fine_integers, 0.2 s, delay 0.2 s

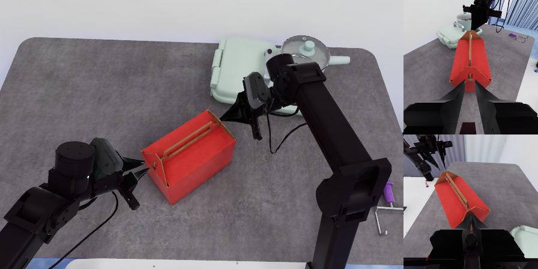R 398 -87 203, -5 82 -57, 100 7 0, 0. L 263 114 207, 49 -65 -58, -80 -60 -1, 21. Camera 0 2 850, 48 -4 -88, -2 -100 3
39803,-8656,20264,-15764,-16882,-8274,0,26268,11405,20653,22122,-11201,11553,2054

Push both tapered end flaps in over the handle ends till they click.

40886,-11386,21014,-16706,-16162,-8671,0,24104,13744,21868,22046,-11258,11376,2110
